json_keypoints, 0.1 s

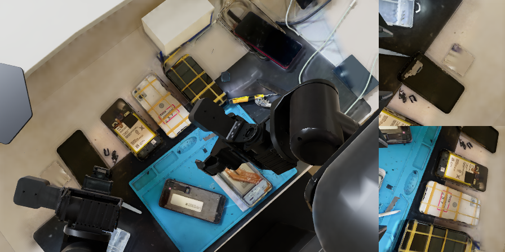R 253 -10 97, 40 20 -90, 29 -95 -8, 96. L 343 242 94, 25 1 -97, 54 -83 13, 72. Camera 198 103 935, 13 -12 -98, -67 -74 0
{"right": {"points": [205.5, -33.8, 204.2, 236.1, 45.4, 101.4, 270.1, -65.2, 91.9]}, "left": {"points": [312.3, 240.5, 210.4, 367.6, 203.6, 100.5, 317.5, 280.0, 88.2]}}

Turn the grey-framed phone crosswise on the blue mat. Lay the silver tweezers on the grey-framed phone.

{"right": {"points": [195.5, -3.0, 199.7, 216.5, 74.0, 92.9, 255.8, -35.0, 85.2]}, "left": {"points": [317.8, 242.0, 203.3, 356.9, 202.4, 87.5, 310.0, 281.1, 81.1]}}
